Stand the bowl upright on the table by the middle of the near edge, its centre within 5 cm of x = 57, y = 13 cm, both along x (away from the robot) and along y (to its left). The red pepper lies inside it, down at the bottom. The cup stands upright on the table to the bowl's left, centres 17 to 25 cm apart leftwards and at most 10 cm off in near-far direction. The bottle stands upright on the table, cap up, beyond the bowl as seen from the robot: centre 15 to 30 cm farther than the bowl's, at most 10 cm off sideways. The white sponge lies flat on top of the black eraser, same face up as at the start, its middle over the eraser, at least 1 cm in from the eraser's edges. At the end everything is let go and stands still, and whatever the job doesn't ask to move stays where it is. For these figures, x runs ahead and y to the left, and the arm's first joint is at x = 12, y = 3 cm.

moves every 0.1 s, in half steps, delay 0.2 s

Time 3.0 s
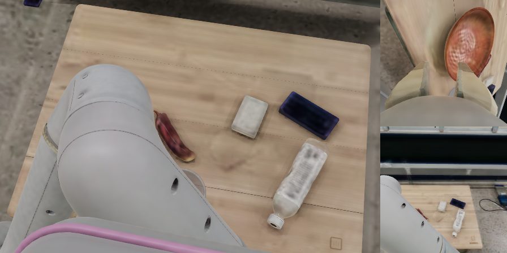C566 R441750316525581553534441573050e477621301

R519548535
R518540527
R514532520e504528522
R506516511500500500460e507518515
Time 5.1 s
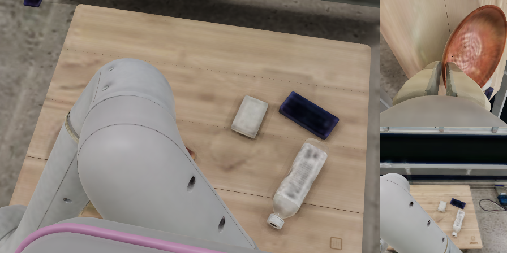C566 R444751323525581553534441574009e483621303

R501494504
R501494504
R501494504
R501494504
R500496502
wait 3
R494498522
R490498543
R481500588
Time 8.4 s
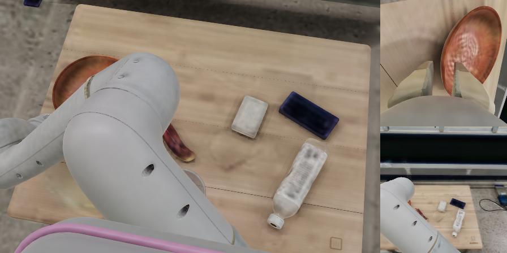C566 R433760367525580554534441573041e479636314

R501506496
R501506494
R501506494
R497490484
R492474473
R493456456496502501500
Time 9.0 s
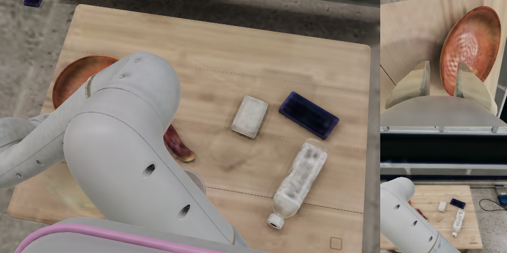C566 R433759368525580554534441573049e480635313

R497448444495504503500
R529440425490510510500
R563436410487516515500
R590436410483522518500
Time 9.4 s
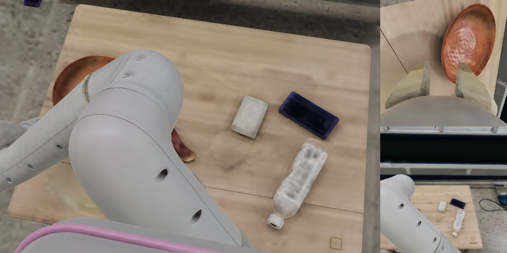C566 R434749356524583550539444573049e487627309

R594440409481524518500
R600444412481526518500
R602446412481526516500
R604450411481528516500
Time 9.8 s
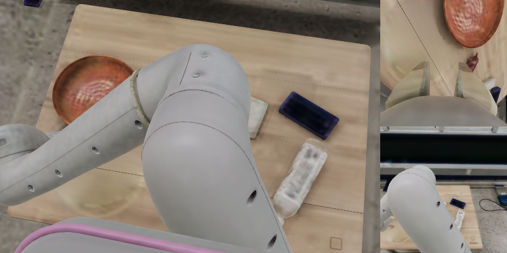C566 R449739340521590537555457572049e505616301

R604452411481528516500
R600458418482526512500
R595464425484524509500
R575482438486520509500
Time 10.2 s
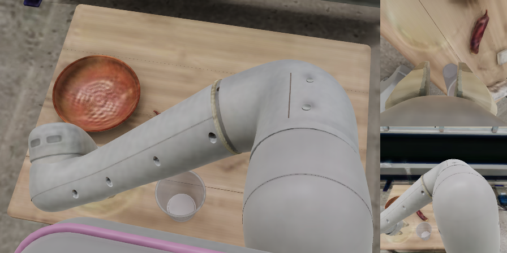C566 R469729322516597520572474565049e528606287

R564494452489516506500
R537514472495508503500
R518528488
R505524493
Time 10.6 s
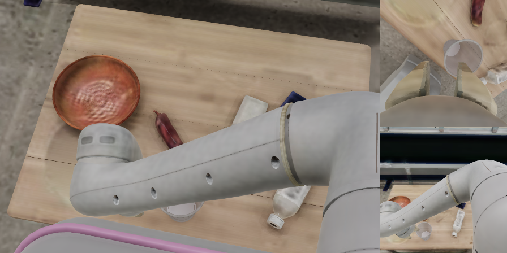C566 R482726312513599510580483557049e541601274

R502512491
R499504494
R499504494
R499504494
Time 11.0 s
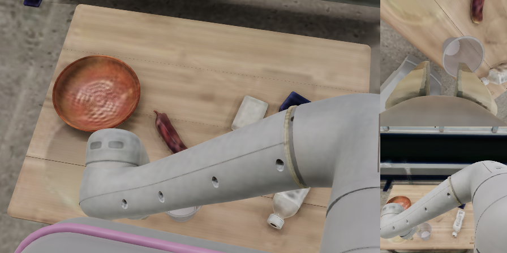C566 R484729311513599510581483557049e542601274

R499504494
R499504494
R499504494
R499502496
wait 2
R504524501
R507546505
R511566506
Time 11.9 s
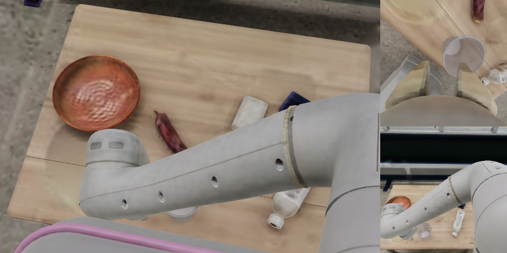C566 R483730311513599510581484557049e541602275

R511572506
R511558502
R508542500
R504520501498500498460
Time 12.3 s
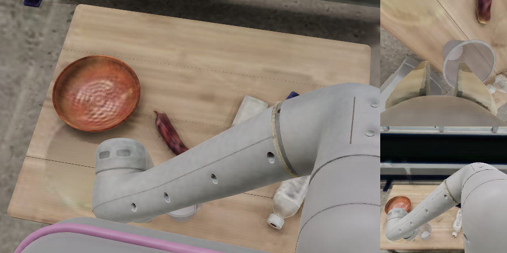C566 R485741312513599510581484557049e539606282

R504508499498500498460
R502500500500502500464
R502500502500502500483
R502500502500500500494
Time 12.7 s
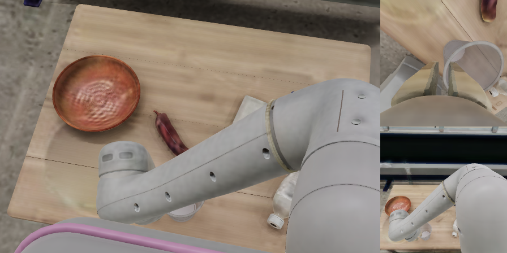C566 R485745312513599509581484557012e538608285

R502500502500500500494
R502500502500500500494
R502486502
R502474502
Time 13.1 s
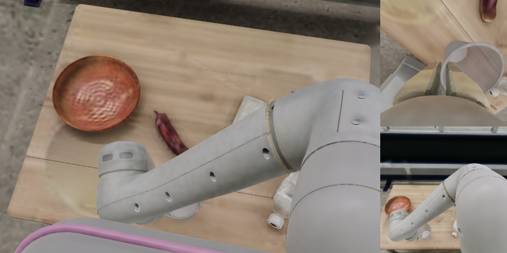C566 R485745312513599509581484557006e539608285

R503456504
R500446502
R500454502
R501466504
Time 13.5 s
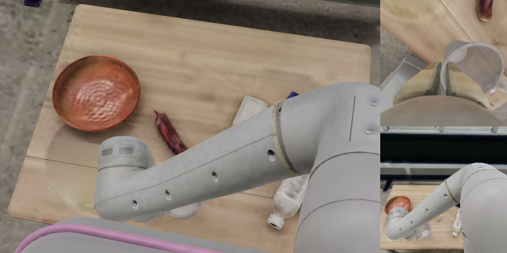C566 R486740312513599508581484557006e540606282

R500482502
R500492502
hold
hold
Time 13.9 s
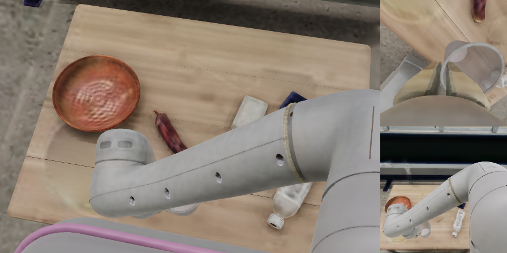C566 R486734312513599509581484557006e541603277

R485498507500498500494
R468498515500494500494
R433502530500488500494
R408502541500486498494
R383506548500482500494
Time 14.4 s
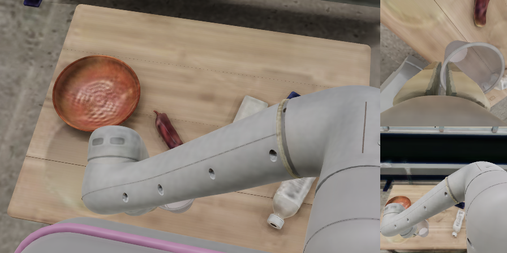C566 R481733315513599510579484559006e539604280

R376508552500478500494
R378514552498480500494
R381518549498482500494
R404528540500484498494
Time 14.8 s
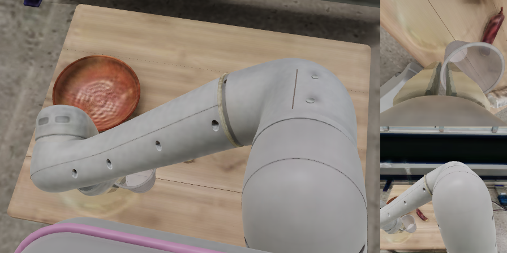C566 R460734325511599511571484568006e525610293

R421534531500486498494
R455540517500492498494
R479542508
R495536503
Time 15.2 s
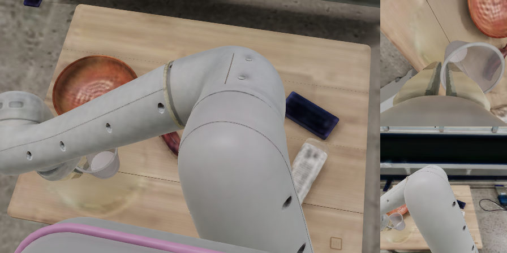C566 R442738333510599512564484575006e511618303

R498528500
R500516500
R502508502
R500504502
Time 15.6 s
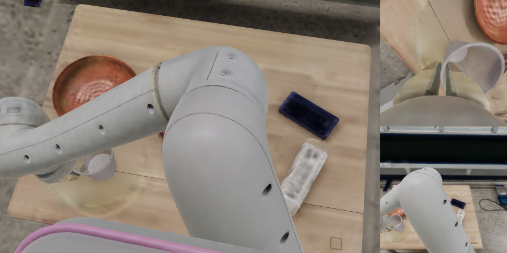C566 R440744333511599512564484575006e508621306

hold
hold
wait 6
R500500500500500500540
R500500500500500500540
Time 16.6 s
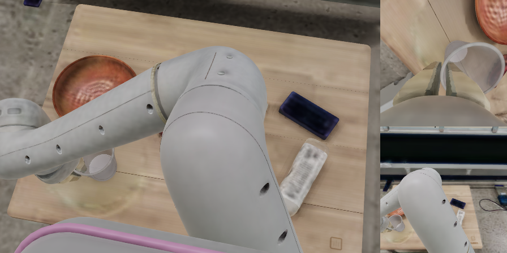C566 R440745333511599512564484575006e507621306

R500500500500500500535
R500500500500500500515
hold
hold
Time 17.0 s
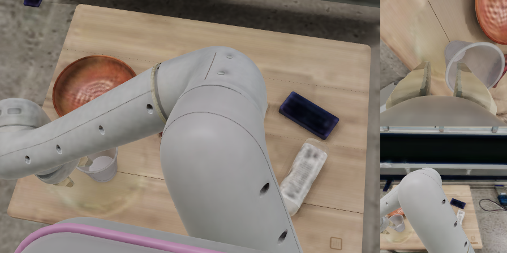C566 R440745333511599512564484575047e507621306

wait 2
R498482498
R497464496
R497432496
R497410496
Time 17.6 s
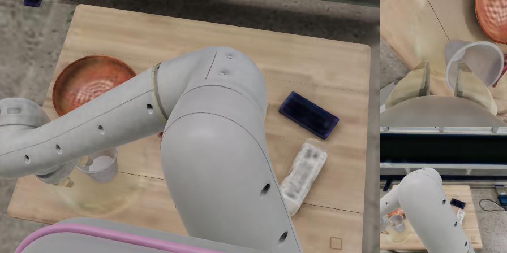C566 R440743333511599512564484575048e508620305

R531404520499506506500
R563410540498510509500
R598434562497516507526
R611454571495518507526
